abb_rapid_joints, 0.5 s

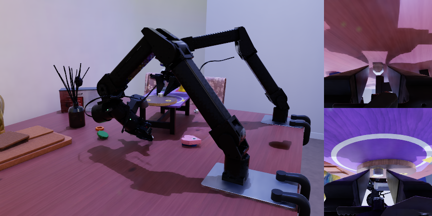R joints 30 127 115 -53 -38 -52, 395 43 141, -1 70 -71, -100 -2 0, 32. L joints 1 131 89 -68 40 118, 350 208 15, -24 -64 -73, 94 -33 -1, 32. Camera -182 944 362, 52 -81 -25, -84 -54 0
T_ROB_R: MoveAbsJ [29.5,126.9,115.5,-53.0,-38.2,-51.9], vmax, fine, tool0;
T_ROB_R: g_MoveTo 31.8;
T_ROB_L: MoveAbsJ [0.6,130.5,88.6,-68.3,40.3,118.1], vmax, fine, tool0;
T_ROB_L: g_MoveTo 32.2;

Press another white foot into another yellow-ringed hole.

T_ROB_R: MoveAbsJ [28.7,126.9,128.0,-66.5,-37.2,-52.9], vmax, fine, tool0;
T_ROB_R: g_MoveTo 32.9;
T_ROB_L: MoveAbsJ [0.4,130.5,88.2,-67.4,40.4,117.7], vmax, fine, tool0;
T_ROB_L: g_MoveTo 0.0;
